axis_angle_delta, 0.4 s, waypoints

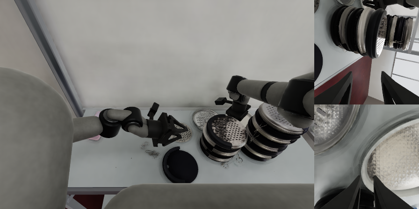R 533 -334 30, -11 -18 -98, 65 -76 6, 17. L 370 -32 178, 16 -90 -40, 9 -39 92, 39. Base. Camera 65 63 618, 71 -2 -71, -1 -100 2

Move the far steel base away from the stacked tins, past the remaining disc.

right position: 0.0 0.0 -1.1; rotation: -0.72 -0.67 0.17 0.1; gripper: 1.7
left position: 0.0 0.0 0.0; gripper: 4.0
base: 0.0 0.0 0.0
